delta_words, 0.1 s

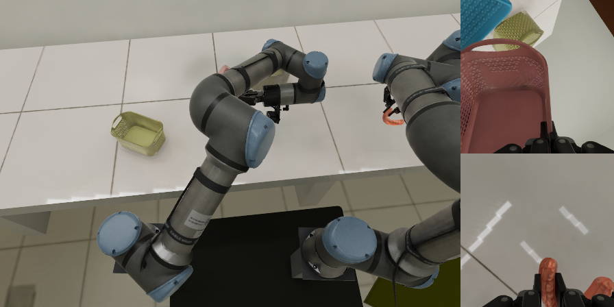R 557 766 604, -9 99 8, 72 12 -68, 17. L -8 728 634, -100 3 -7, 4 -58 -82, 3. Camera 940, -1 87 49, 100 1 0

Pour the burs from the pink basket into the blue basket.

R right 0 close 17 L up 1 tipaway 0 close 3
